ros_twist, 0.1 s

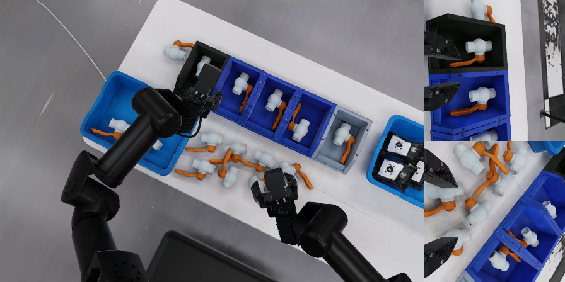R 415 25 81, 48 29 -83, 66 -74 12, 84. L 574 311 112, 57 2 -82, -4 -100 -5, 43. Camera 210 125 1410, 17 8 -98, 45 -89 0

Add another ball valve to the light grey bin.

right_twist: {linear: {x: -0.039, y: 0.035, z: -0.013}, angular: {x: -0.08, y: -0.02, z: 0.25}}
right_gripper: {position: 0.085}
left_twist: {linear: {x: 0.037, y: 0.010, z: -0.039}, angular: {x: -0.03, y: -0.06, z: 0.11}}
left_gripper: {position: 0.043}
